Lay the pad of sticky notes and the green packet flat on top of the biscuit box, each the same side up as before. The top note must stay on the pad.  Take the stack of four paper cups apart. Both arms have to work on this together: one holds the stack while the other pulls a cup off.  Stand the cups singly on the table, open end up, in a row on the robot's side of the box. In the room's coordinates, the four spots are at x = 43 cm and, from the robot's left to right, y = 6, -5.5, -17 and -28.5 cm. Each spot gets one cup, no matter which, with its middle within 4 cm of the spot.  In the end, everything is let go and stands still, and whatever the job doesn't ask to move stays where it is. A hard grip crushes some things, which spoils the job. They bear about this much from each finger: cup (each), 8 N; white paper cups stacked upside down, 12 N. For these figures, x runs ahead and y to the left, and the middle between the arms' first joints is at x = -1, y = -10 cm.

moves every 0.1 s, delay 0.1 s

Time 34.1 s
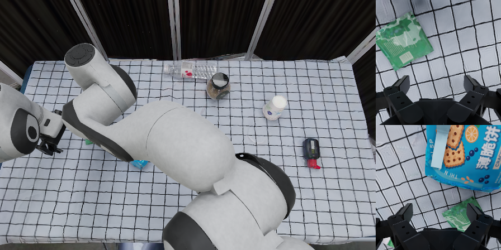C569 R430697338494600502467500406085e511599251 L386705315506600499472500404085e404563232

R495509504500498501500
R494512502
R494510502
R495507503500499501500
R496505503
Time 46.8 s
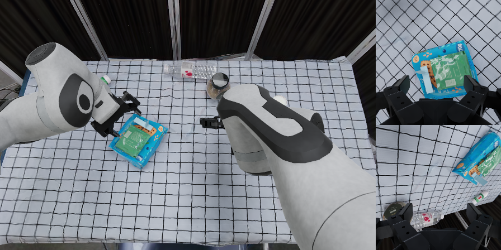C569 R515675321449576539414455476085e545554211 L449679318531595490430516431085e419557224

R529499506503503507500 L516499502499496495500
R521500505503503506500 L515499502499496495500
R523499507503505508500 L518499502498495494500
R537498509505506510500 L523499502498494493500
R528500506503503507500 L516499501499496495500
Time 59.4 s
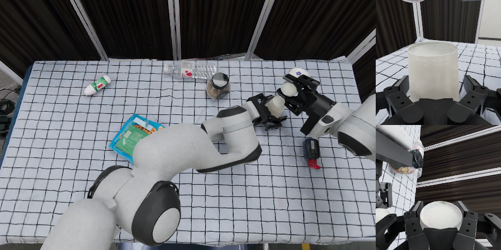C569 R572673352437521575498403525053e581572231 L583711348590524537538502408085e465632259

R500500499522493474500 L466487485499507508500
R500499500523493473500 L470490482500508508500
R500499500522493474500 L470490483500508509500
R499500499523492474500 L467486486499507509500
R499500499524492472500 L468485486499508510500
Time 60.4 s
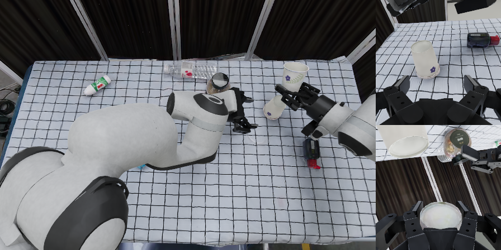C569 R572673352437521575423470443053e580572231 L553695334584553512508511401085e449591256

R481499482510497489500 L473484488498509511500
R479499480507498491500 L474484490498507510500
R479498481508498490500 L476479491499507510500
R478499480510498488500 L477480491499509512500
R482501482507499493500 L482483495498507510500
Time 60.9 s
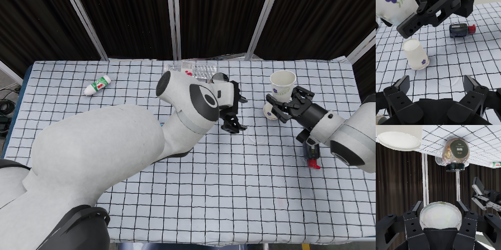C569 R563673343437521575424499435053e576567228 L543685328574568500490511401085e447578247

R482498482507498493500 L486479502498506509500
R480497481510497489500 L488480504499508511500
R481499482507498492500 L491481505499506510500
R491499492502500497500 L496476510499506509500
R502498502 L498482511499507510500
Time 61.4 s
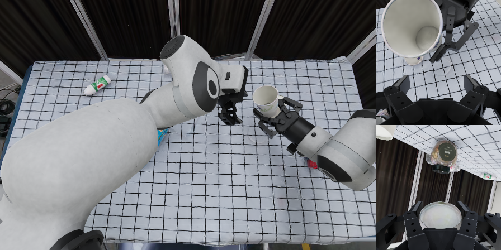C569 R553674334437521575428519434053e571563223 L538674329560580490473508404085e448574242

R503500502 L501480515498506509500
L502482512498504507500
L499490510499503506500
L500491509499503505500
L500490506499502504500
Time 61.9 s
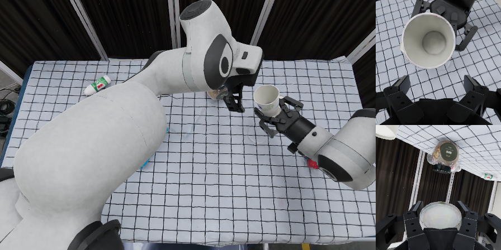C569 R554673334437521575427519434053e571563223 L540666334547587484462504407085e452578245

L498492506499501503500
L498494505499501503500
L499495504498501503500
L499494505499501503500
L499494505
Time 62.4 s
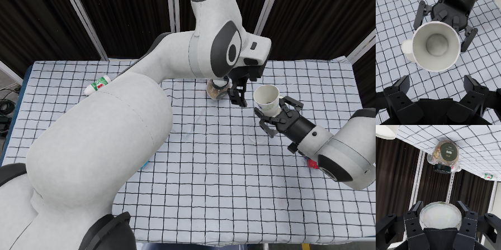C569 R554673334437521575427519434053e570563223 L541662336542589482458501409085e454582247

L498496503499500502500
L497499501
L497500501
L496499500
L496499500
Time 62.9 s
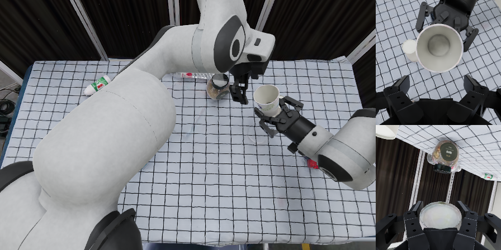C569 R554673334437521575427519434053e570563223 L542661337540590481457500410085e455583248

L497499500
L498499499
hold
hold
hold
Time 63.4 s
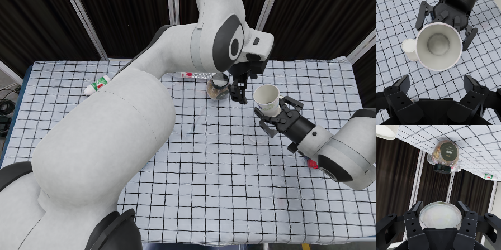C569 R554673334437521575427519434053e570563223 L541661337540590481458500409085e455583248

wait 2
L513501493
L527503487
L523503490
L518504494
L514503495
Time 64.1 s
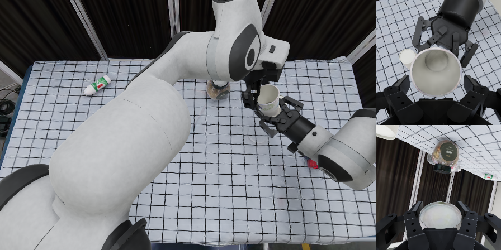C569 R554673334437521575427519434053e570563223 L549662333540590481458500409085e458584246

L517502493
L515502495
L503501502500500500480
L498500503500500500480
L500500501500500500484
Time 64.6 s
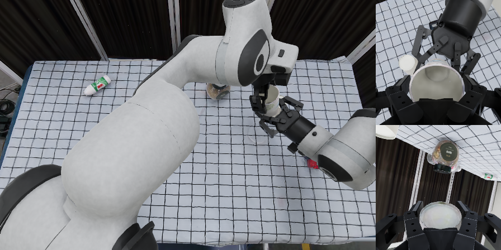C569 R554673334437521575427519434053e570563223 L554662330540590481458499409077e460585246

L501501500500500500492
R500500500500500500531
R499500500500500500531
R499500500500500500529
R500500500500500500520
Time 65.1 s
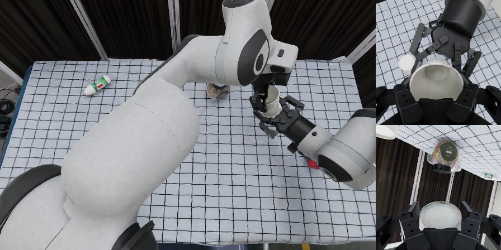C569 R553673334437521575427519434069e570563223 L554662330540590481458499409065e460585246

R501500500500500500512 L495487503
L490477505
L488474504
L491481502
L496489501
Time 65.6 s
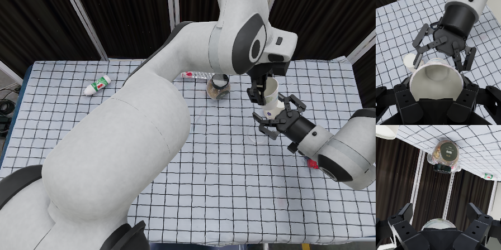C569 R554673334437521575427519434085e570563223 L551654332540590481458500409065e458583246

L497489501
L496489501
L497491500
L497493500
L497493500
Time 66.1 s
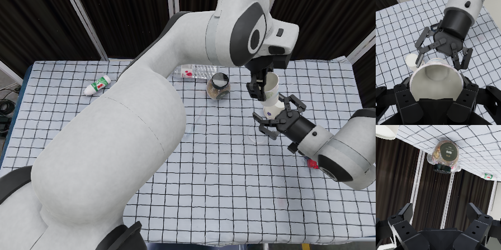C569 R554673334437521575427519434085e570563223 L550649333540590481458500409065e457582245

L497492501
L497493500
L498496500
hold
hold
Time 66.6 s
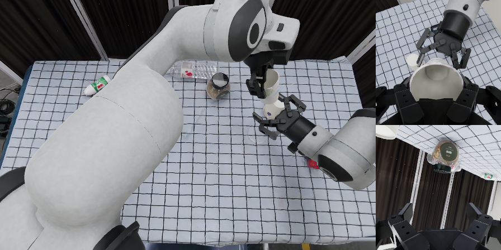C569 R554673334437521575427519434085e571563223 L549646333540590481458500409065e456581245

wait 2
R504498495 L486504494500495502500
R508497490 L474509488499491503500
R511495486 L466511484500489503500
R506497491 L481507490500493501500
R505497492 L483508491500494502500
R507497490 L478510489499491503500
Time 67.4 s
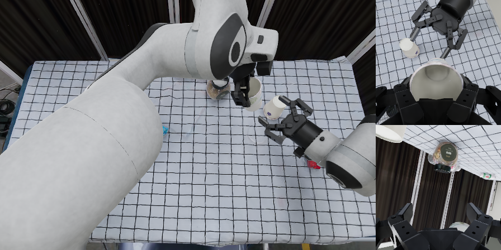C569 R557672330437521575427519434085e571561221 L537650329538591485471497404065e451570237

R511495486 L467511486499489504500
R507496490 L479505490500494502500
R505497492 L483506491500494502500
R507497490 L478511489500490503500
R511496486 L466513485500489504500
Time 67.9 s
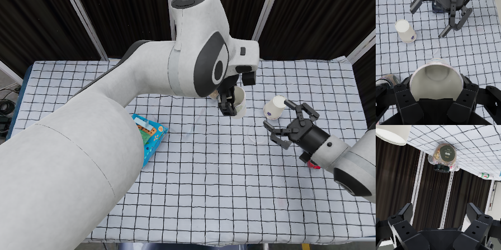C569 R561671326437521575428519434085e570560218 L526654324535593489487493401065e447564230

R507497490 L479505490500494502500
R500499497 L482505491500494502500
R498499501 L478509490499491503500
L466513485499489504500
L480505490500494502500
